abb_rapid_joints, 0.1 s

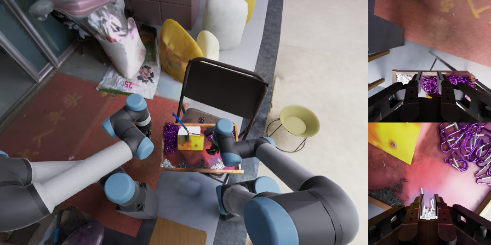R joints -170 -107 151 -134 -90 -17, 232 -133 71, 0 0 -100, 46 -89 0, 19. L joints -223 -119 140 -111 -90 -134, 281 229 172, 0 0 -100, 100 2 0, 26. Camera -176 13 1062, 52 3 -86, 2 -100 -2
T_ROB_R: MoveAbsJ [-170.0,-106.7,150.9,-134.3,-89.9,-17.4], vmax, fine, tool0;
T_ROB_R: g_MoveTo 19.3;
T_ROB_L: MoveAbsJ [-223.1,-119.2,139.6,-110.5,-90.1,-134.1], vmax, fine, tool0;
T_ROB_L: g_MoveTo 25.9;

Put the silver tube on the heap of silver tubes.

T_ROB_R: MoveAbsJ [-168.6,-105.2,151.7,-136.6,-89.9,-18.1], vmax, fine, tool0;
T_ROB_R: g_MoveTo 19.2;
